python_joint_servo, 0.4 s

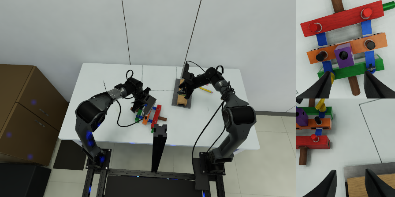R joints 8 98 -74 39 60 -85, 361 -135 180, 14 56 -82, 97 -25 -1, 36. L joints -35 101 -74 -7 61 86, 276 72 128, 0 -15 -99, -87 49 -8, 42. Camera -179 21 1016, 49 3 -87, 4 -100 -1
right.servo_j([0.144, 1.716, -1.294, 0.678, 1.043, -1.480])
right.gripper.move(0.036)
left.servo_j([-0.611, 1.769, -1.289, -0.125, 1.061, 1.508])
left.gripper.move(0.042)

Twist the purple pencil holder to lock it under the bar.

right.gripper.move(0.037)
left.servo_j([-0.540, 1.774, -1.327, -0.272, 1.113, 1.374])
left.gripper.move(0.043)
